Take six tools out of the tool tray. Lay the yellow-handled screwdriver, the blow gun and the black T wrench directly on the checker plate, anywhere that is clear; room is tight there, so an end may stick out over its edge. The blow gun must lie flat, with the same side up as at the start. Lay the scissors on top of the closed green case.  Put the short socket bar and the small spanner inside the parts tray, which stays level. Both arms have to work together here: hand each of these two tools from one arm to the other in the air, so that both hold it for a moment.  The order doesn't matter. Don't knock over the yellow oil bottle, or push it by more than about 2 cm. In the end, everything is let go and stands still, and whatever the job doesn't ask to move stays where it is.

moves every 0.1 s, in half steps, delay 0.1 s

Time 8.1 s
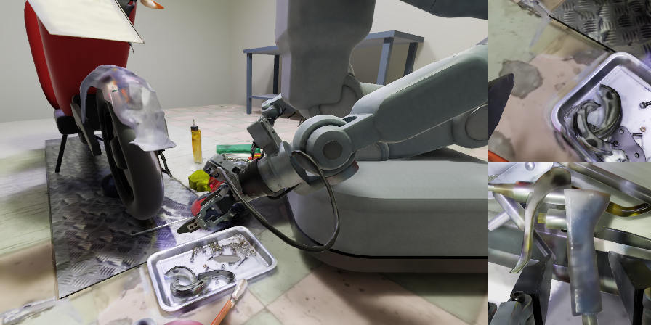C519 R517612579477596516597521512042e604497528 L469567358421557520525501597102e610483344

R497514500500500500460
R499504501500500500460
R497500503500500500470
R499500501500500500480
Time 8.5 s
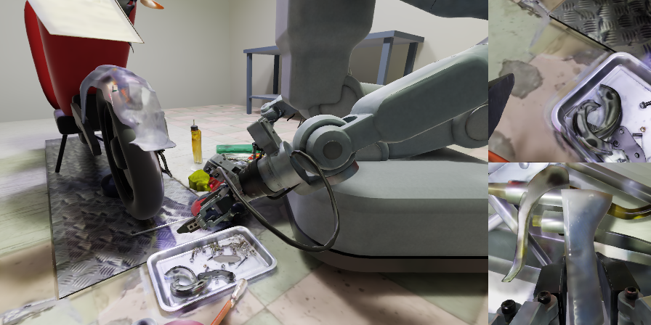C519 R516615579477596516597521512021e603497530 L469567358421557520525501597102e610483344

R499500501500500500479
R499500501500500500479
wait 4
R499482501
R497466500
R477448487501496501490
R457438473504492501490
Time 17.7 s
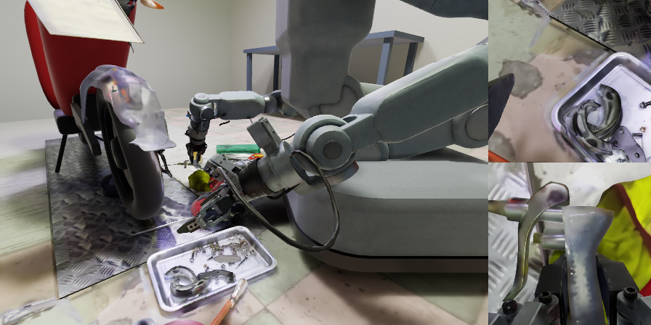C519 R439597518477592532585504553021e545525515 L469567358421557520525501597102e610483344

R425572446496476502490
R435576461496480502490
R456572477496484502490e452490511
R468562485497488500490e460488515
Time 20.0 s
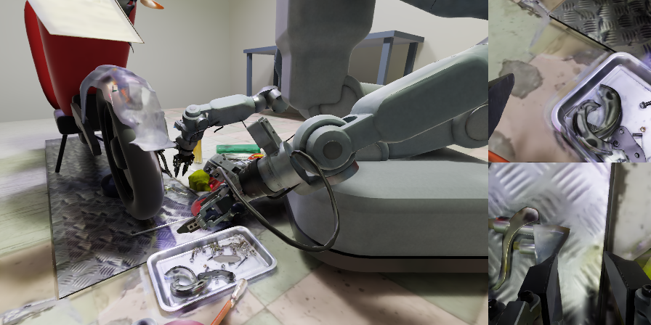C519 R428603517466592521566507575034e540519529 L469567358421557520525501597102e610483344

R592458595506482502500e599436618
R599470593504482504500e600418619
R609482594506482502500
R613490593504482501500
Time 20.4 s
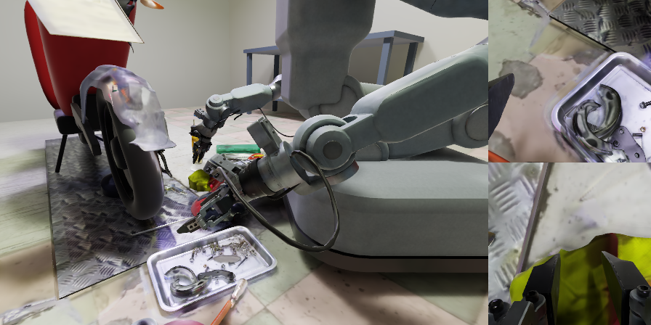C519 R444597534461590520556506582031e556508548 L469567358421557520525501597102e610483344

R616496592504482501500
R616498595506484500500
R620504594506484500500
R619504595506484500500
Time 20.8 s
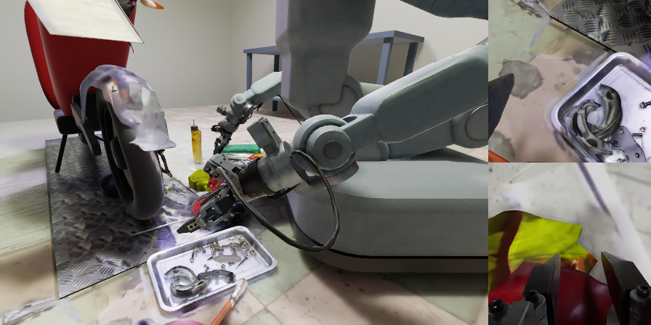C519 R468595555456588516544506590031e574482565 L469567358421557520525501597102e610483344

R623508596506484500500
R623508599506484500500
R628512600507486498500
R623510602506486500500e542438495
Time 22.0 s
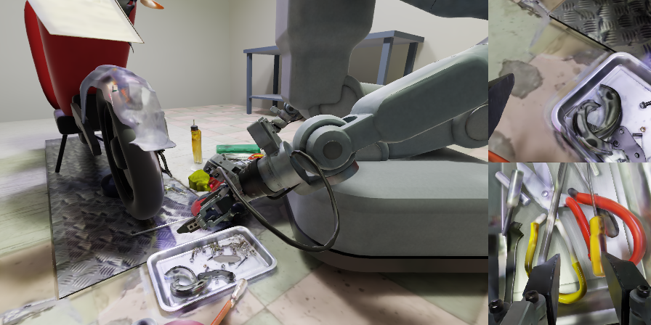C519 R528602604448585507515501599031e590456568 L469567358421557520525501597102e610483344

R495520512e502530491
R500508506e507512493
hold
hold
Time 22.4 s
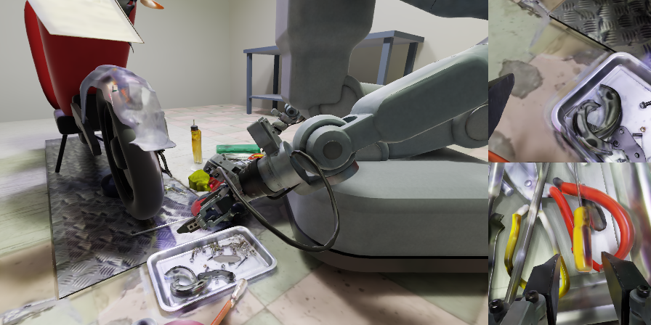C519 R528604605447585506513501599031e590461566 L469567358421557520525501597102e610483344

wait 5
R496524502
R492548500500498500500
R487548499
R483536504
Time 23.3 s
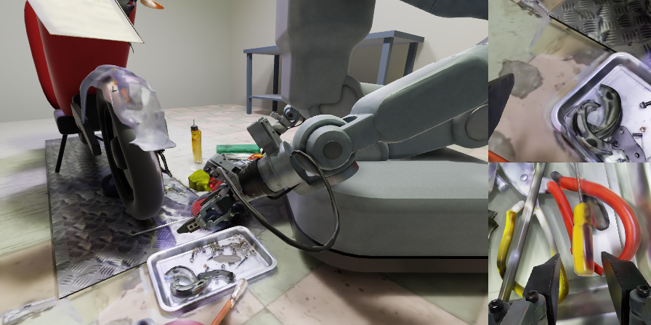C519 R527610605447585506513501599031e589466565 L469567358421557520525501597102e610483344

R489518503500500500469
R497506500500500500469
R503502500501500499480
R503502497501500499486
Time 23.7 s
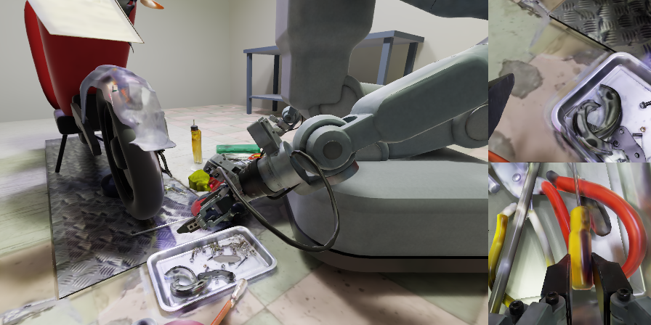C519 R524613606447585506513501599015e588470565 L469567358421557520525501597102e610483344

R503500497499498499486
R503500497499498499486
hold
hold
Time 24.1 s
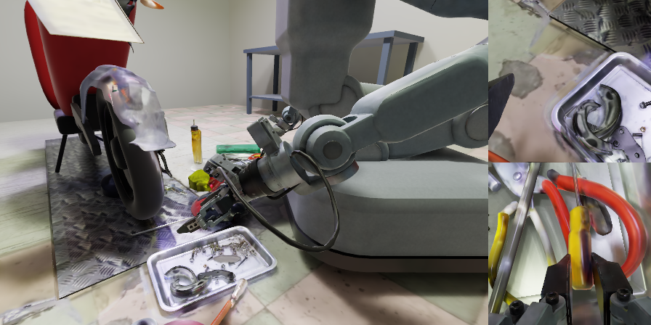C519 R525613606447585506512501599015e588470565 L469567358421557520525501597102e610483344

hold
hold
R500482497
R498464496
R476450476
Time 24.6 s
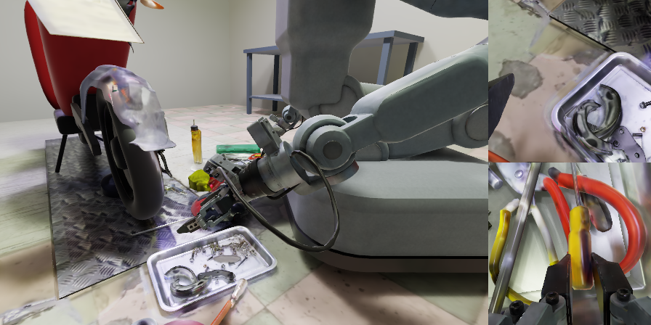C519 R526610606448585506513501599015e588466566 L469567358421557520525501597102e610483344

R456446456
R430454416498496506490
R413462393499494507490
R401468377498494506490
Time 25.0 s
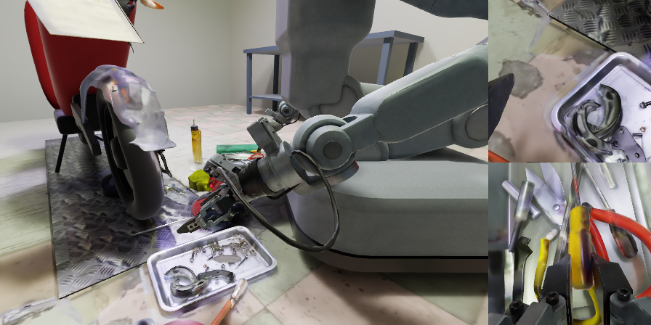C519 R517603596448585507512500599015e588458568 L469567358421557520525501597102e610483344

R395468374498496506490e501504499
R393470373499496507490e502520494
R391470373498496509490
R392472372496496507490
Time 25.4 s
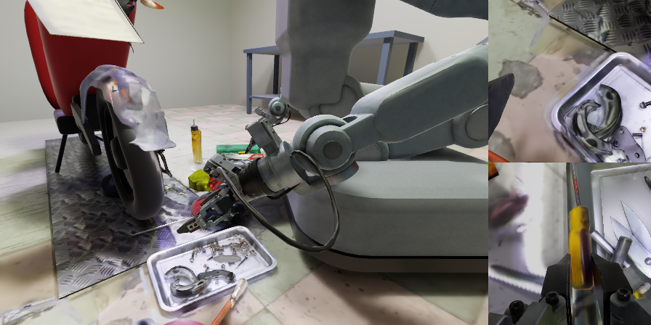C519 R499598572446584506510499600015e588459568 L469567358421557520525501597102e610483344

R395474372498496509490
R393476370498494509490
R396480370498496506490
R393482373498496509490e482602463
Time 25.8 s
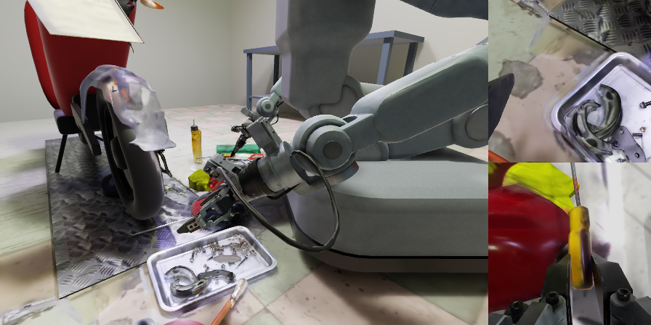C519 R481595548444583505507499600015e584470567 L469567358421557520525501597102e610483344

R392482372496496510490e477612450
R396494373496498507490
R393498373498498509490
R396512376498498509490
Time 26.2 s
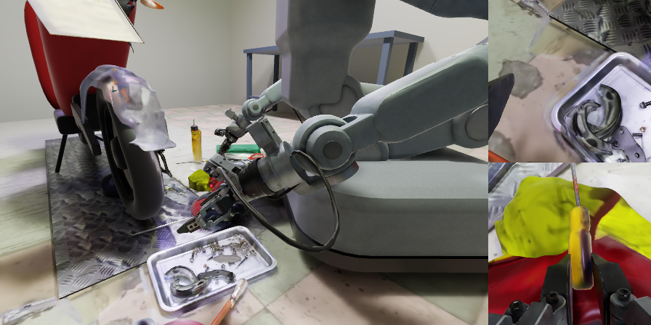C519 R459594520440580503504500600015e576494555 L469567358421557520525501597102e610483344

R401526380499498507490
R407544388500498506490
R410554390500498506490
R424562411500500506490
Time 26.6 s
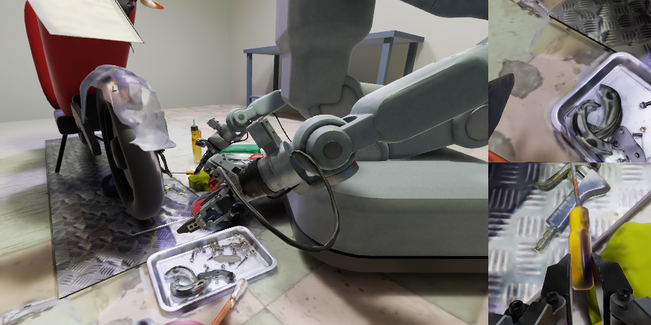C519 R443601500437578502503499600015e565512541 L469567358421557520525501597102e610483344

R433564425
R452564449
R460556461501502501490
R475544483
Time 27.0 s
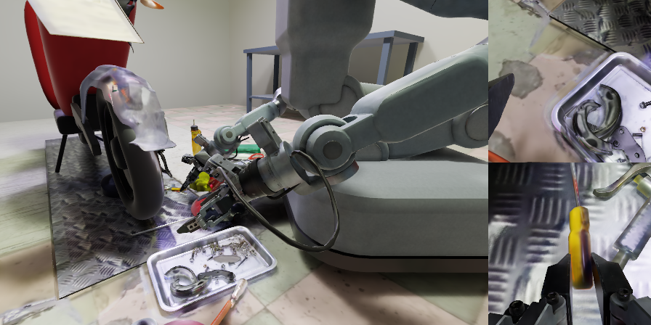C519 R432613486436577502503499600015e553521527 L469567358421557520525501597102e610483344

R490534491
R495518503
R494506500
R493496496
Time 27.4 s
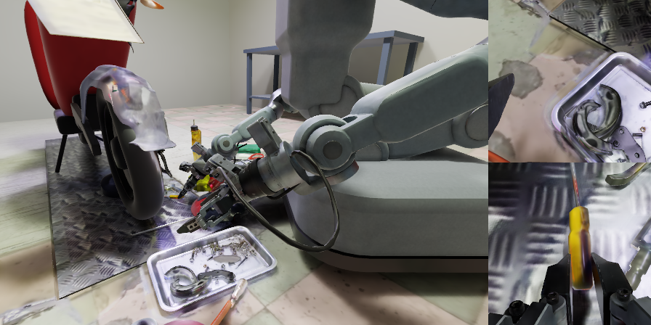C519 R430619484436577503503498600015e550523523 L469567358421557520525501597102e610483344

R494496498
R494496498
R494496498
R496496499
hold
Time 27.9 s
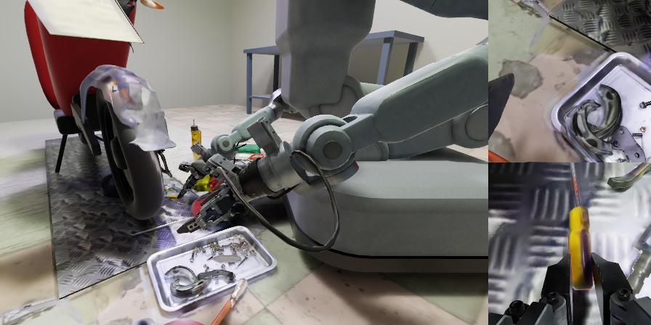C519 R430619484436577503503499600015e549523523 L469567358421557520525501597102e610483344

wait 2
R499500501500502500514
R500500500500500500513
R500500500500500500511
hold
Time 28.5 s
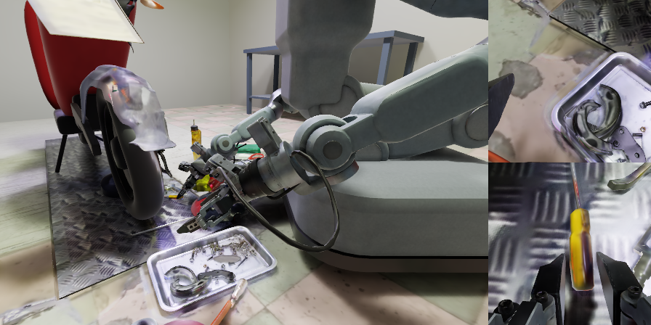C519 R429619484436576503504499600025e549523523 L469567358421557520525501597102e610483344

hold
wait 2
R507478504
R516454506
R539432532499504501500
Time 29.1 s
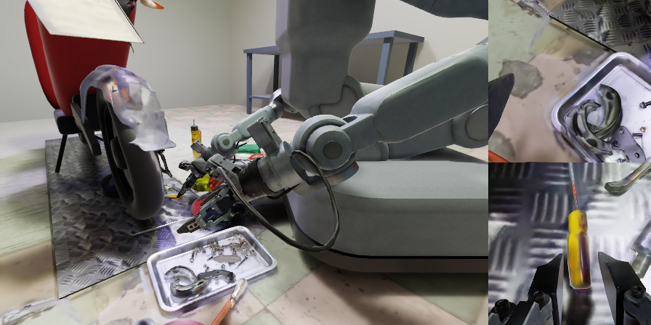C519 R431615485436577504504498600026e553521526 L469567358421557520525501597102e610483344

R559424558497506503500
R576430581500508503500
R581436586500508503500
R589446590499508501500
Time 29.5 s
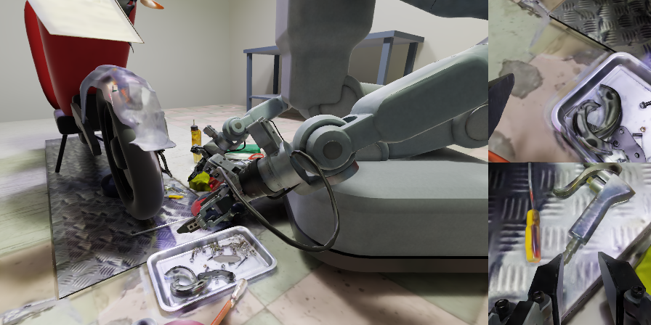C519 R444601499434575507509499600026e567513537 L469567358421557520525501597102e610483344

R592456595500508503500
R595468598501510501500
R601480598500510500500e582414543
R599488596500508500500e576412535
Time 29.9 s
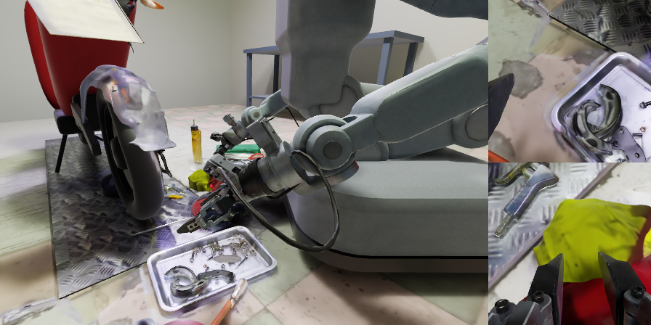C519 R462593519433574511516499599026e583497549 L469567358421557520525501597102e610483344

R602498602500508500500
R604506603500508500500
R605512604501510499500
R608518604503510497500
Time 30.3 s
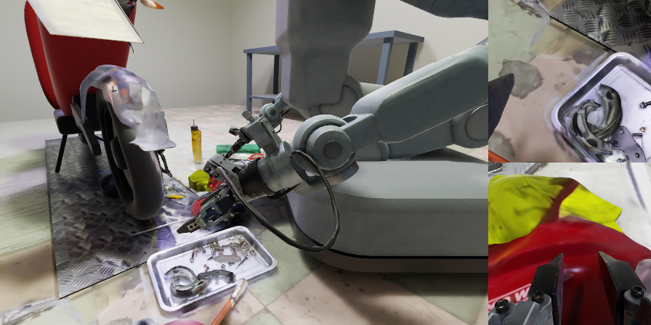C519 R479593536433573514521501598026e593482555 L469567358421557520525501597102e610483344

R608520604501508499500
R607524606501508499500e541446493
R607526609503510497500e539458486
R607526609501512499500
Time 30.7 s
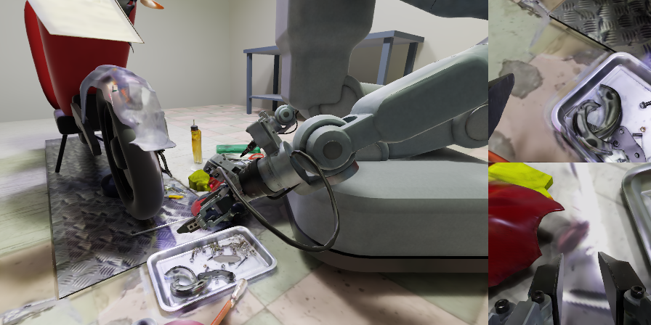C519 R501597558433572518527501596026e601469556 L469567358421557520525501597102e610483344

R608528607501510499500
R608530607503510497500
R604530606503510497500
R583530593503508500500
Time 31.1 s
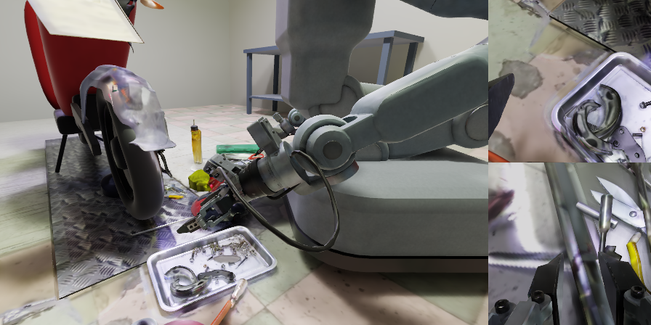C519 R518601575434572521532501595026e605466554 L469567358421557520525501597102e610483344

R568530580503508500500e510524480
R530532554501506499500
R502530537
R491518516
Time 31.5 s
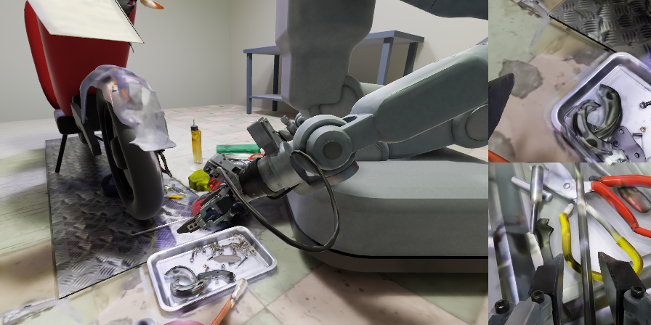C519 R527607589435572525536500593026e606469551 L469567358421557520525501597102e610483344

R500508506
R504504501
hold
hold
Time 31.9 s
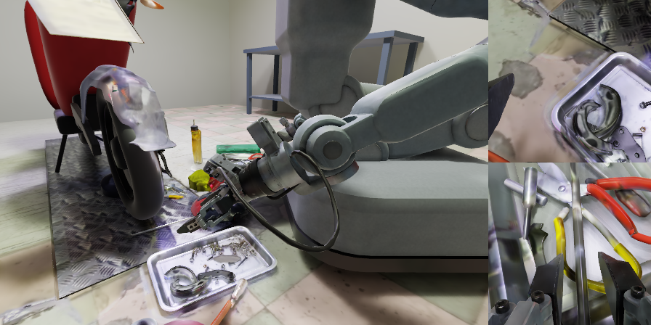C519 R527608590435572525536500593026e604472551 L469567358421557520525501597102e610483344

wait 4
R488512505
R474526509
R465530512
R467532513
R477526511
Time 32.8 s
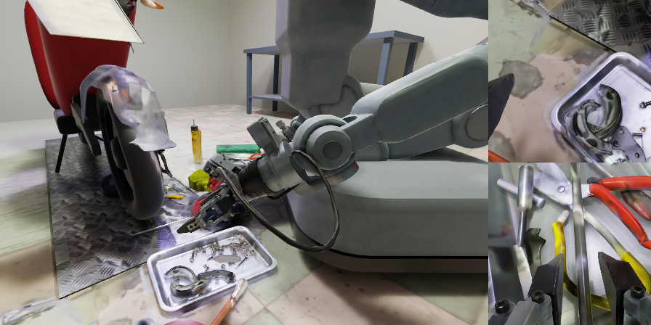C519 R522613592435572525536500593026e602477551 L469567358421557520525501597102e610483344

R483518507
R495510503500500500473
R500504500500500500473
R503502500500500500484
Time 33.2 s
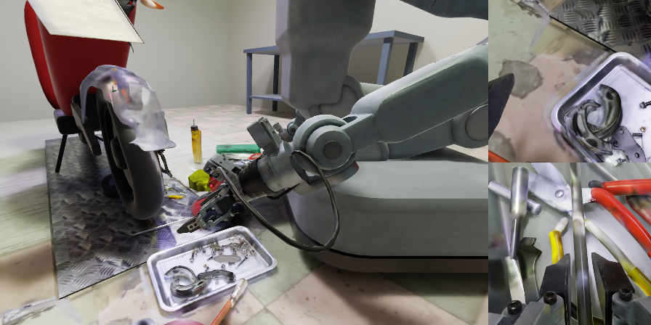C519 R519616593435572525536500593010e599481551 L469567358421557520525501597102e610483344

R501502499500500500491
R501502499500500500490
R501502499500500500490
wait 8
R500484497
R500468497
R479450479
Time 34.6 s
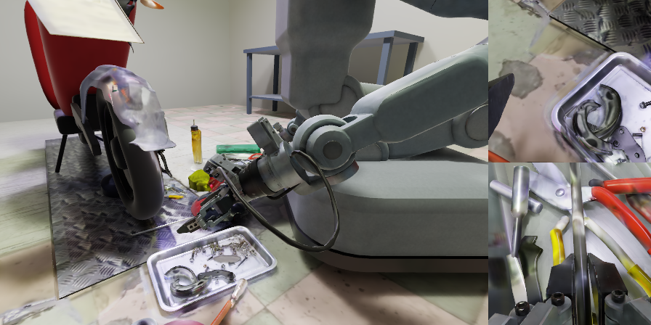C519 R520614592436573525536501593011e600478552 L469567358421557520525501597102e610483344

R457440461500498503490
R423442424498496506490
R408448408498496506490
R395452393496494507490
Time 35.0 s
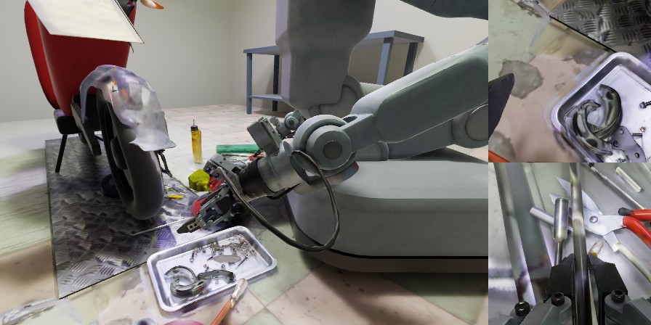C519 R512606584436572525537500593011e602473553 L469567358421557520525501597102e610483344

R393456389496494507490
R391458387496494507490e498532485
R391458387495496509490e495544479
R390458389496498510490
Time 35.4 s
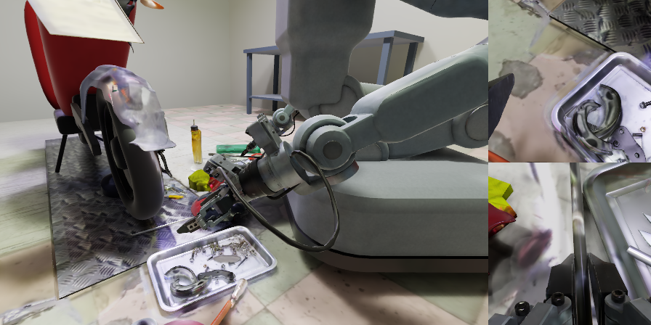C519 R491598560433571521533503594011e600478552 L469567358421557520525501597102e610483344

R391460387498496509490
R390460386496496507490
R391462387496496507490
R390462389495496509490
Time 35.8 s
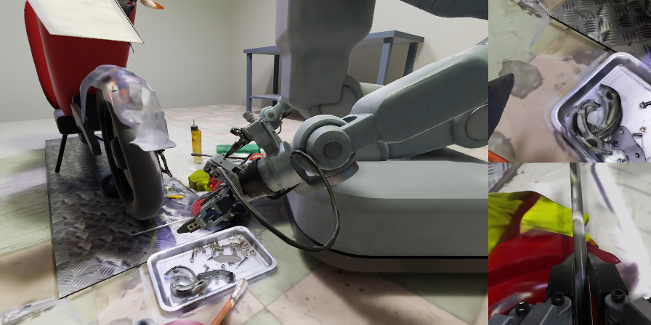C519 R474593542431570520532505595011e596488548 L469567358421557520525501597102e610483344

R390464389495498509490e455586449
R390466389496498507490e448590438
R390468389496498507490
R387474392496498507490
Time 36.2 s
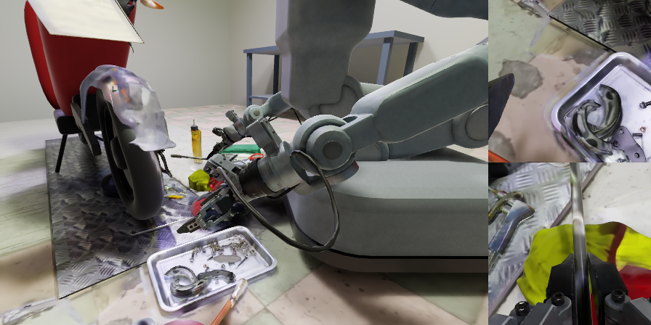C519 R451588517429568516530508595011e584507536 L469567358421557520525501597102e610483344

R389484393496500507490
R393504397495502506490
R394520400496504504490
R409554419496504502490
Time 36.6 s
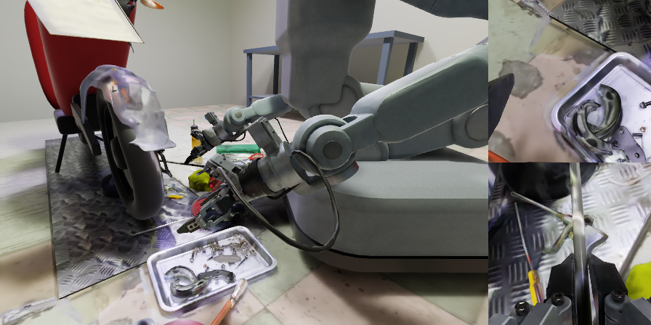C519 R433589499427567515530511595011e569519524 L469567358421557520525501597102e610483344

R418578430493504502490
R440586447494496500490
R452580449493488502490
R465564458493486502490e442502508
